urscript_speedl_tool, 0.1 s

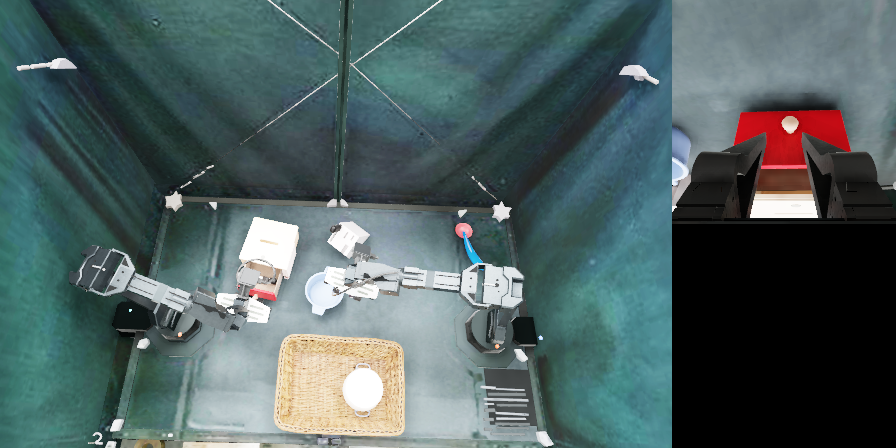R 57 1226 360, -16 99 5, -95 -17 28, 30. L -213 1241 333, 14 88 46, -96 1 27, 30. Camera 1317, 2 90 43, 100 -2 0

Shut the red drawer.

speedl(in_tool([0.000, 0.000, 0.000, 0.00, 0.00, 0.00]), a=5) # right
rq_move(118) # right
speedl(in_tool([-0.036, 0.000, 0.110, 0.00, -0.07, -0.07]), a=5) # left
rq_move(115) # left
